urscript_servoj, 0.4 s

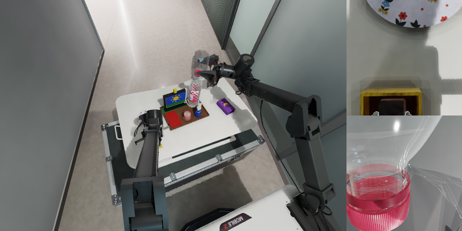R joints 4 139 117 33 -55 -173, 628 -109 266, 50 86 9, -87 50 -1, 75. L joints -18 123 93 -32 -12 -21, 502 183 30, 47 6 -88, 13 -99 0, 17. Camera 142 209 709, 52 -20 -83, -37 -93 0
servoj([0.0746, 2.4269, 2.0507, 0.5725, -0.9563, -3.0158]) # right
rq_move(37) # right
servoj([-0.3076, 2.1444, 1.6202, -0.5587, -0.2124, -0.3751]) # left
rq_move(205) # left

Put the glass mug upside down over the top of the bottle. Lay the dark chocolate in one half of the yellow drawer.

servoj([0.0745, 2.4775, 1.9861, 0.6767, -0.9569, -3.0145]) # right
rq_move(155) # right
servoj([-0.3081, 2.1589, 1.6182, -0.5524, -0.2195, -0.3767]) # left
rq_move(255) # left
